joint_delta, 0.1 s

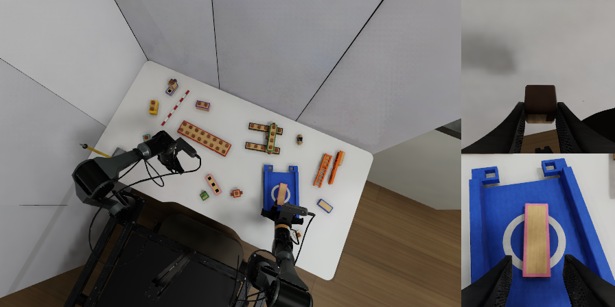R joints 0 85 -8 -11 -28 2, 269 -276 73, 69 13 -72, 20 -98 1, 44. L joints -22 98 -54 -1 62 -2, 221 221 90, -23 7 -97, -32 -95 1, 27. Camera 153 -96 1151, 20 10 -97, 42 -91 0

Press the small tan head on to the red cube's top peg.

R500500500500500500501 L417426546508332502473
